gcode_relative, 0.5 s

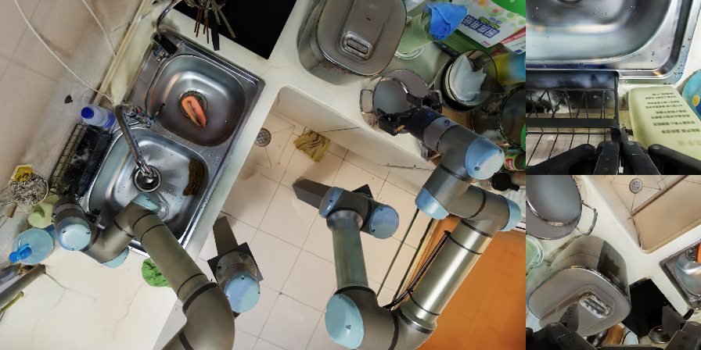R 374 -315 634, 50 -2 -87, -3 100 -4, 87. L 501 641 314, 33 27 -90, -64 77 0, 3. Camera 475 197 1552, -14 -13 -98, -40 -90 17

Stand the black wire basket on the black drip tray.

T2 G91 G1 X0.4 Y-0.2 Z-10.3 A-0.8 B-0.4 C0.0 S0.0
